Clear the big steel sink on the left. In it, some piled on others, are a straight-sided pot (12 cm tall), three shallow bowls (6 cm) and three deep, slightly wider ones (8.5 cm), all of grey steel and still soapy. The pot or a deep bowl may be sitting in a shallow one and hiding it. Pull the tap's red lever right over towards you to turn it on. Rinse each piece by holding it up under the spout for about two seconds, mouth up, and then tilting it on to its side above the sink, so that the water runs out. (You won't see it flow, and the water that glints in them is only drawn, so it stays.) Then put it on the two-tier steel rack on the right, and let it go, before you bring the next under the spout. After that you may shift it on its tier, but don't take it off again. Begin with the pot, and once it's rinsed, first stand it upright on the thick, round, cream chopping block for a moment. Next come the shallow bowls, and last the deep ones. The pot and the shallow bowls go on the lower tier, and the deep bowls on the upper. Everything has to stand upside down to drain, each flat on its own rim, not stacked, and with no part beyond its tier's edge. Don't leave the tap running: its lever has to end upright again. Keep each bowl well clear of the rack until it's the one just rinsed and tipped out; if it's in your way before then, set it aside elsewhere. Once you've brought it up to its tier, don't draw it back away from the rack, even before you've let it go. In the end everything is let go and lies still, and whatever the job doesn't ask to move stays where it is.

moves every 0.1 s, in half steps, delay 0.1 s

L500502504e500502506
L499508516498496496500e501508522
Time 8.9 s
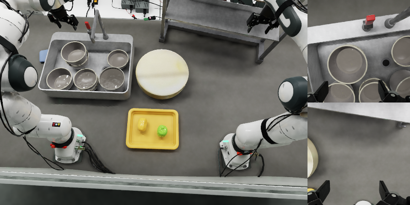C569 R640695422499599490600500491089e637637312 L379719449499600501598502483089e375638329

L498518532496492492500e505516544
L499528554493488488500e510528571
L503534576491484487500e522540595
L510536590491484489500e537554610
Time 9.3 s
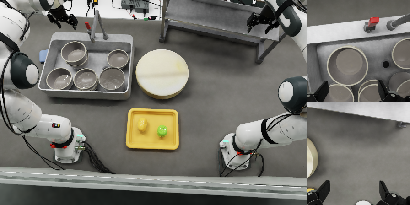C569 R640695422499599490600500491089e637637312 L378722452501600500599499487089e375640333

L516532597492486495500e553562615
L524522601496490500500e567568608
L534508596500494506500e574570594
L539494586502498508500e575566576
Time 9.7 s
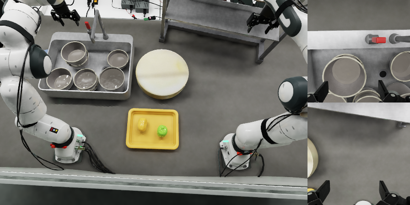C569 R640695422499599490600500491089e637637312 L379728464504600497600496496089e381646345

L540484570505502510500e566556558
L531482550502504508500e549544541
L518484531e530528526
L507488518
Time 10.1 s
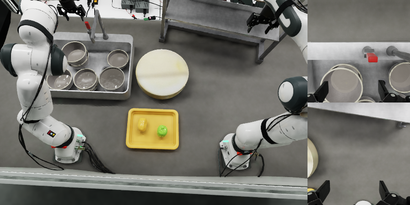C569 R640695422499599490600500491089e637637312 L385727473499600499600501496089e390653353

L498490508
L498492504
L502492502
L504494504
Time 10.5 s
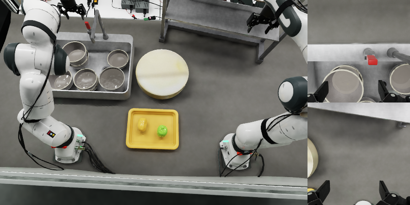C569 R640695422499599490600500491089e637637312 L384726474497600499600503496089e391655354

L506494504
L504496504
L502498504
L502498504
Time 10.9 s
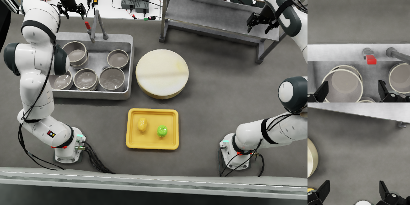C569 R640695422499599490600500491089e637637312 L385726474498600499600501496089e391655355

L502498504
L502498504
L502498504
hold
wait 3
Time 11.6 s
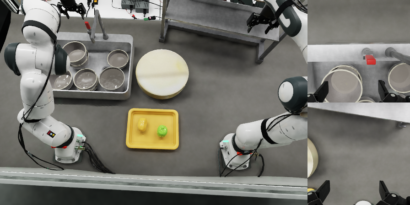C569 R640695422499599490600500491089e637637312 L385726474499600499600501495089e391655355

hold
hold
hold
hold
L509504513502500500460
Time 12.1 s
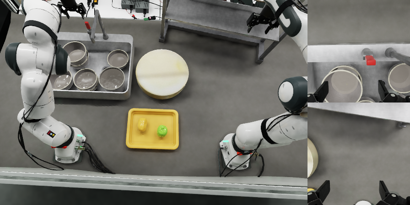C569 R640695422499599490600500491089e637637312 L385726475499600499600501495089e392656356

L520510531502500500460
L527516546500500500460
L530520558500498500460
L528524564500498502460
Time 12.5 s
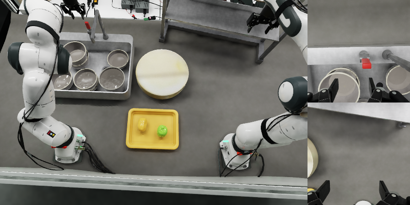C569 R640695422499599490600500491089e637637312 L388726477500600499600500494054e392658358

L526526569500498502460
L524528565500496500461
L522530561500494500476
L513544547502494500491
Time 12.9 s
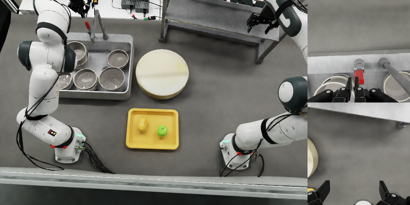C569 R640695422499599490600500491089e637637312 L393730485500600499600500493006e393668366

L504556534502494500500
L499562518502494500500
L499560512504494498500
L497536490504492498500
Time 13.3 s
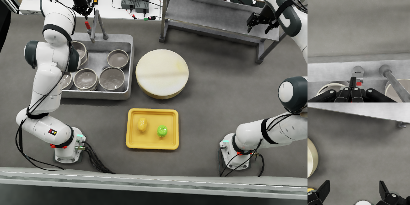C569 R640695422499599490600500491089e637637312 L395739489498600498600502492000e393675371

L498514466504494496500
L498500440502494496500
L497492420502494496500
L494498408
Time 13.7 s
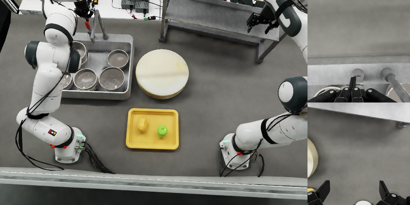C569 R640695422499599490600500491089e637637312 L395744488499600499600501494000e395672369

L492508406
L489514419
L489522425
L490526433
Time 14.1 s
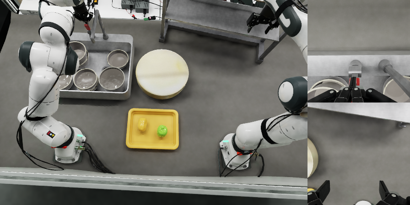C569 R640695422499599490600500491089e637637312 L395743481501600500600499496000e397663361

L490526440
L489524449498504506500
L489520453498504506500
L489520457500504506500
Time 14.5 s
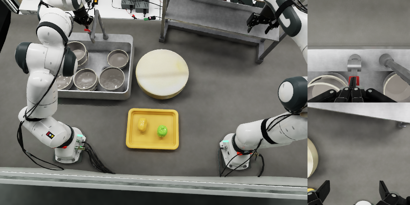C569 R640695422499599490600500491089e637637312 L395746476502600499600498497000e397659357

L489520457
L489520457
L489518457
L490514463
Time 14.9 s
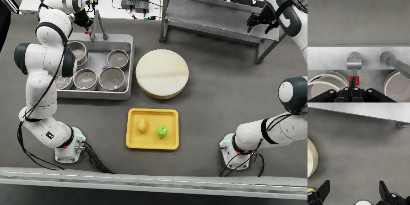C569 R640695422499599490600500491089e637637312 L395748474501600500600499496000e398658356

L490510467
L490506471
L490504473
L490504473
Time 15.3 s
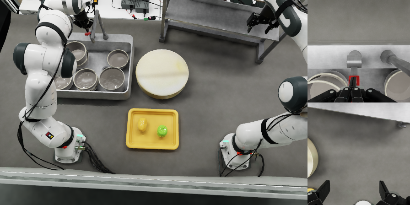C569 R640695422499599490600500491089e637637312 L395749473502600500600498497000e398657355

L490504473
L490504473
L490504473
L490504473
L492504472
L495506476
L497510482
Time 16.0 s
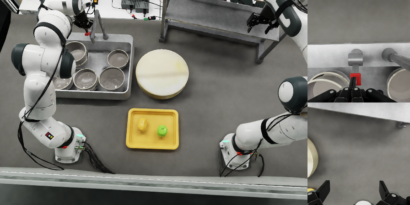C569 R640695422499599490600500491089e637637312 L394748472499600501600501494000e397656353

L497512486
L497514490
L498514492
L498512492
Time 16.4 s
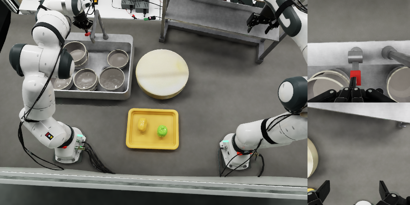C569 R640695422499599490600500491089e637637312 L394748470500600501600500494000e397655352

L498512494
L498512494
L498512494
L498512494
L498512494
L498512494
L498508496
L498504498
L496504500
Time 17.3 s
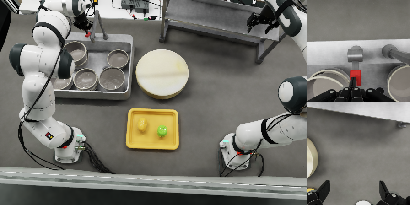C569 R640695422499599490600500491089e637637312 L394749470499600500600501494000e397655352

L496504500
L496504500
L496504500
L496504500
L496504500
L498504500
L498504500
L498504500
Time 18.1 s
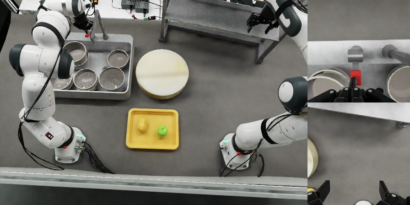C569 R640695422499599490600500491089e637637312 L394749470499600500600501495000e397655352

L498504500
L498504500
L487476485498500500540
L476450469498500500540
L473438448498502500540
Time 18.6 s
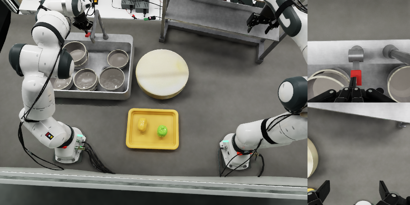C569 R640695422499599490600500491089e637637312 L393749469499600500600501495007e396654351

L478428429500504498533
L486436411500506496521
L498450396500510496509
L504466400500510496500
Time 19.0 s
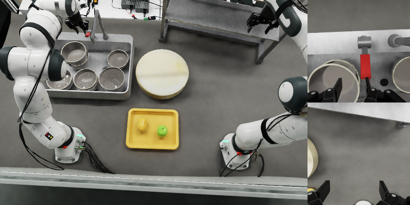C569 R640695422499599490600500491089e637637312 L388742461497600499600503492046e391648344

L506474401502510496500
L504478404504510494500
L502480410504510494500
L502478408504512494500
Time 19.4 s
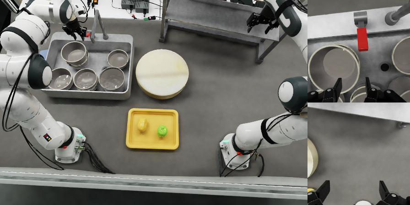C569 R640695422499599490600500491089e637637312 L388740447496600498599504486047e383640332

L502478406506512494500
L504478410506510494500
L512480407505512492500
L518482405503512492500
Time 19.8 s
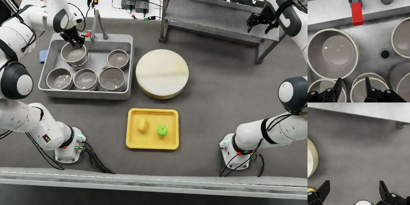C569 R640695422499599490600500491089e637637312 L387739433495600498598505480047e372636320

L521482411503512492500
L529488414504514494500
L535492416504514494500
L537496422504514494500
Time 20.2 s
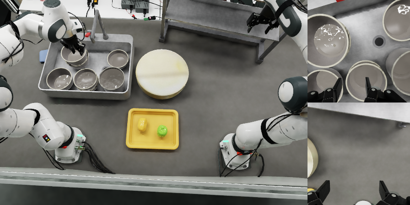C569 R640695422499599490600500491089e637637312 L390739419495600499596504471047e361635310

L546502427504514496500
L554506435504514496500
L557508442504514496500
L565512452504514496500
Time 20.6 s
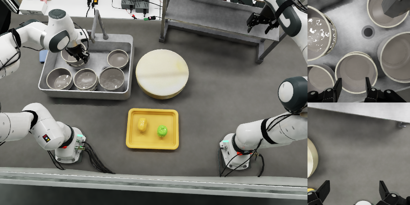C569 R640695422499599490600500491089e637637312 L398741407495600500593504463047e355636303

L572516459502514496500
L578518465502514496500
L557510478502508496500
L561510482500508496500
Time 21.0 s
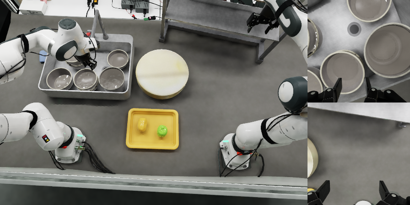C569 R640695422499599490600500491089e637637312 L409745399495600501589505454047e354636301

L565514486500508496500
L579518483500510496500
L567516490498506498500
L571522490498506498500
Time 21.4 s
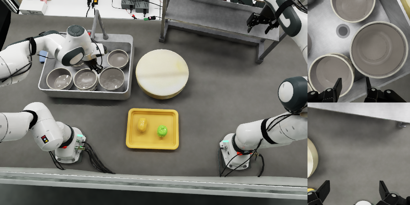C569 R640695422499599490600500491089e637637312 L418747395495600503585506447047e355636302

L577526489496506498500
L589530486496508496500
L575524489494504496500
L579526489494506496500
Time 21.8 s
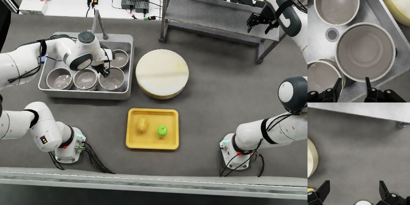C569 R640695422499599490600500491089e637637312 L427751391494600505581508441047e359635305

L581524489494506496500
L583522489494506496500
L576518493494504496500
L568514500494502496500
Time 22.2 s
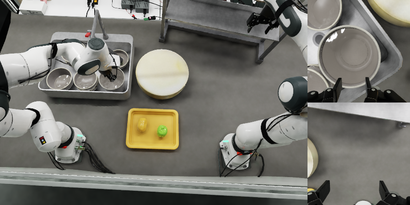C569 R640695422499599490600500491089e637637312 L437755387494600506576508436047e364635307

L562510504494500496500
L557506507494498496500
L553504509494498496500
L549504509494496496500
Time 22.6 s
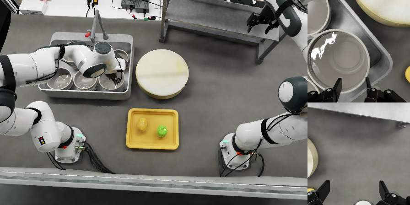C569 R640695422499599490600500491089e637637312 L443758385493600506573509432047e369635309

L545502509494496494500
L543502509494496494500
L541502510494496494500
L541502510494496496500
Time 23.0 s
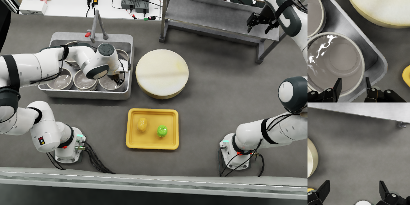C569 R640695422499599490600500491089e637637312 L446759384494600506572509431047e371634310

L537500512494496496500
L533498514494494496500
L529496514494494496500
L527496514494492494500
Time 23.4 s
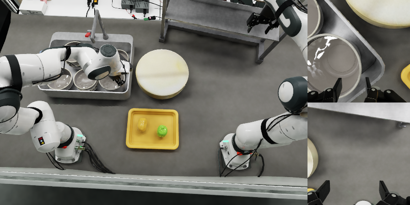C569 R640695422499599490600500491089e637637312 L447760383493600506571509430047e372635311

L527494514494492494500
L525494514494492494500
L525494514494492494500
L525494514494492494500
L525494514494492494500
L525496514494492496500
L523496515494494496500
L519496515494494496500
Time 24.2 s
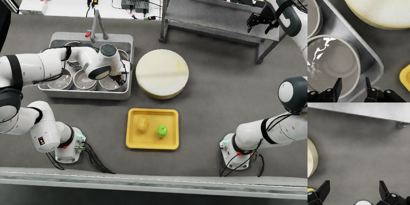C569 R640695422499599490600500491089e637637312 L448760383494600506572508431047e373635311

L517498511494496496500
L515498509494496496500
L513498509494496498500
L513498509494496498500
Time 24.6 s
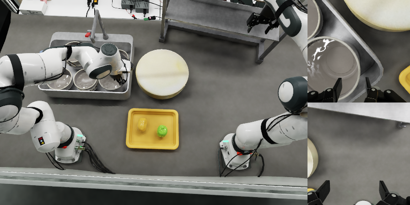C569 R640695422499599490600500491089e637637312 L449760384494600506572508431047e374635311

L513498509494496498500
L512498507494496498500
L512498507494496498500
L508498507
L506498506
L506498504
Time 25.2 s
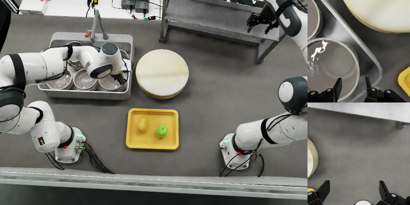C569 R640695422499599490600500491089e637637312 L450760385495600505573507432047e375635312

L504496504
L502496504
hold
hold
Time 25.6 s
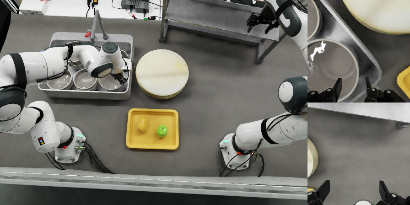C569 R640695422499599490600500491089e637637312 L451759385495600504574506433047e375635312

hold
hold
hold
hold
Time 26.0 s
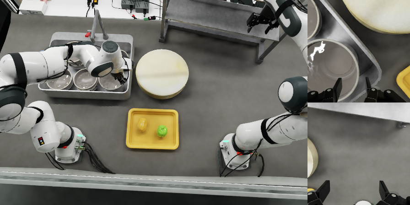C569 R640695422499599490600500491089e637637312 L451759385495600503574506432047e376635312

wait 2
L500520498
L498540496
L498556496
L498568498
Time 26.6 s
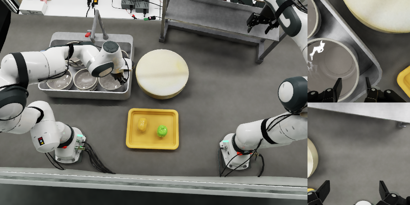C569 R640695422499599490600500491089e637637312 L450761385494600502574506432047e377635313

L498568498
L498562496
L498544496
L500534496
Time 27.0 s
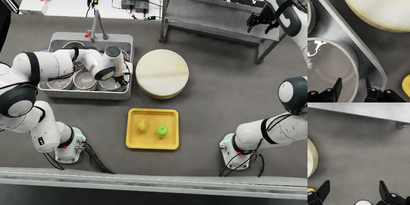C569 R640695422499599490600500491089e637637312 L450770385493600502574506433047e383636316

L500528496504502494500
L500524496504502494500
L498520494502500494500
L498520492
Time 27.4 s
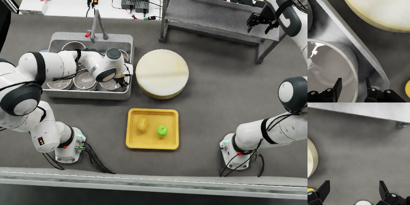C569 R640695422499599490600500491089e637637312 L450774385493600503573507432047e386636317

L498522494
L498524494
L498524494
L498518494
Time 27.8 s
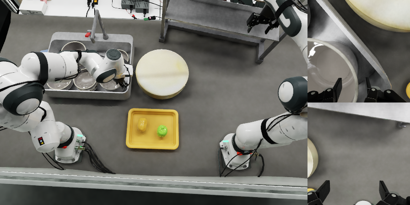C569 R640695422499599490600500491089e637637312 L450776385494600502574506433047e387637318

L498512494
L498508494
L500504494
L498504494
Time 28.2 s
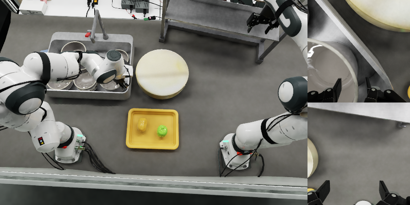C569 R640695422499599490600500491089e637637312 L450778385494600502574506433047e388637318

L498502494
L498502494
L498502494
L498502494
L498502494
L498500494
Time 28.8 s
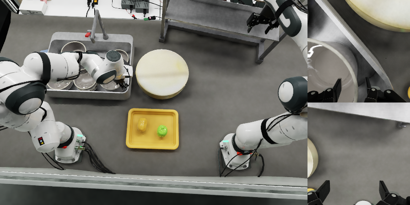C569 R640695422499599490600500491089e637637312 L450778385494600503574506433047e388637318

L498498496
L500496496
L500494498
L500494498
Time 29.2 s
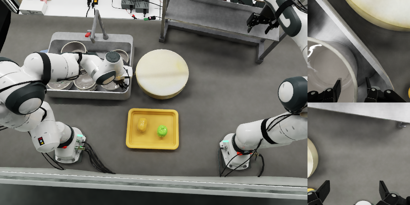C569 R640695422499599490600500491089e637637312 L450779385495600503574506433047e388637318

L500494498500500498460
L500494498500500498460
L500494498500500500460
L500494498500500500470
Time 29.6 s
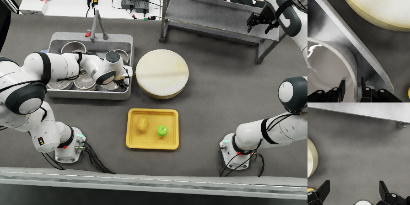C569 R640695422499599490600500491089e637637312 L450779385495600503574506433024e388637318

L500494498500500500485
L500494498500502500492
L500494498500502500492
L500494498500500500492
L500494498
L500494498
L500494498
L500494498
L500494498
L500494498
L500494498
L498494498
L498452498500504500492
L498412498500506500492
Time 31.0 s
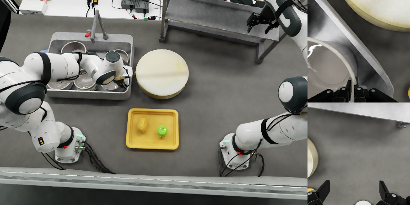C569 R640695422499599490600500491089e637637312 L450779385495600503573505432009e387637318

L496380502502522500492
L497358508504538498492
L493362514506550500492
L487374519506554502492
